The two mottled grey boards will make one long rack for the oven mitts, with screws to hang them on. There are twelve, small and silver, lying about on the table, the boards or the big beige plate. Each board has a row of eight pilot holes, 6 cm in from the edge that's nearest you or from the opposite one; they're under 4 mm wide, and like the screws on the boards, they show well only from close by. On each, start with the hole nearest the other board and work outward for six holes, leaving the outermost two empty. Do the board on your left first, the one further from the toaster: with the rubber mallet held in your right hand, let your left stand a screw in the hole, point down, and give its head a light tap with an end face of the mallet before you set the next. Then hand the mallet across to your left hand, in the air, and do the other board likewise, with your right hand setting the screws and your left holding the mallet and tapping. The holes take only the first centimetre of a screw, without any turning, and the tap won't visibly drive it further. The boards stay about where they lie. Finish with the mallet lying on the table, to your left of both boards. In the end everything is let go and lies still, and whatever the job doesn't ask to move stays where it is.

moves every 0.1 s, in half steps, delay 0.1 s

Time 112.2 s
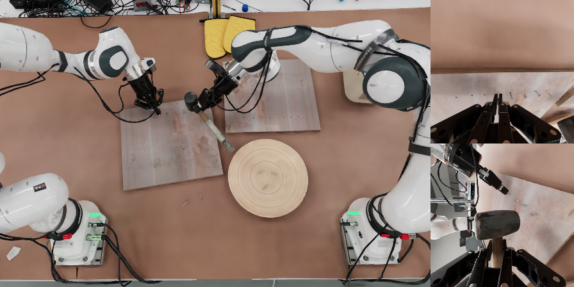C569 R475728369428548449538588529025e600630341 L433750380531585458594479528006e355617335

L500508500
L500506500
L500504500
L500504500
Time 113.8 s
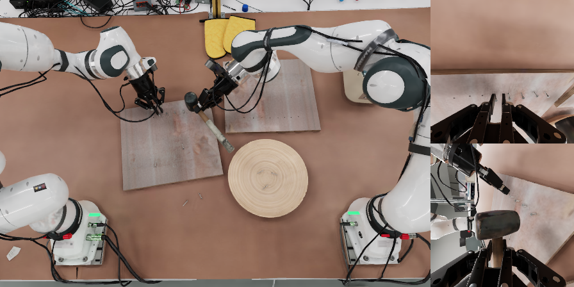C569 R475728369428548449538588529025e600630341 L434748381531585458594479528018e355617335

L488416490
L492426488504496502500
L500434486510492502500
L508442482524488506500
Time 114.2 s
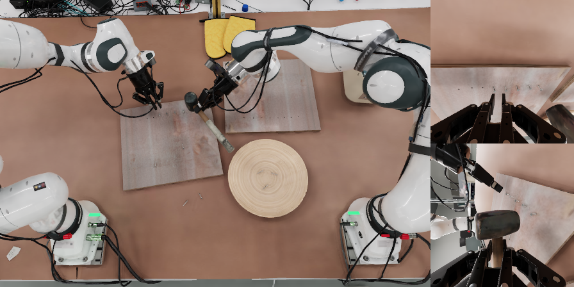C569 R475728370428548449538588529025e600630341 L434740383530587461594480527018e356612330

L512446476536484510500
L512450466550482518500
L506452458560480527500
L494456448568478535505
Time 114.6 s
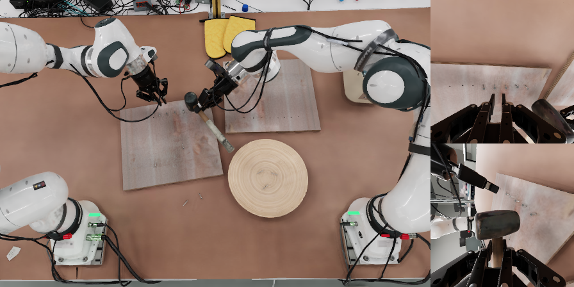C569 R475728370428548449538588529025e600630341 L442735384531594482592475529018e362604320

L487460444572478541505
L475466436574482545506
L469470442566488543500
L464474454554490532500
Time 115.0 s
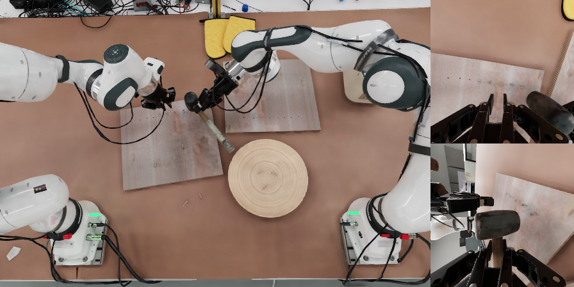C569 R475728370428548449538588529025e600629341 L446732375515598516594481529024e374594302

R478500500 L460482452552494530500
R456500498 L459488444554498530500
R416502497498498500490 L459498422556502531506
R382506499 L455502406558506531506
